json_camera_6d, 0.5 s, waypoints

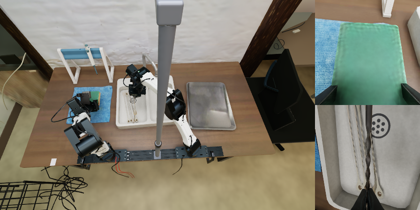R -150 -55 1000, -32 47 82, 94 4 35, 4. L -424 -22 1010, 1 -44 90, 99 -11 -6, 57. Camera 999, 1 -48 -88
{"right": {"position": [-0.150, -0.055, 1.000], "rotation": [-0.129, -0.882, 0.453, 0.937, 0.041, 0.347], "gripper": 0.004}, "left": {"position": [-0.424, -0.022, 1.010], "rotation": [-0.125, -0.891, -0.436, 0.992, -0.108, -0.064], "gripper": 0.057}}

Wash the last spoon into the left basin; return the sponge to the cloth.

{"right": {"position": [-0.163, -0.051, 1.008], "rotation": [-0.339, -0.820, 0.462, 0.880, -0.103, 0.463], "gripper": 0.000}, "left": {"position": [-0.443, -0.034, 1.001], "rotation": [-0.068, -0.866, -0.496, 0.997, -0.039, -0.067], "gripper": 0.016}}
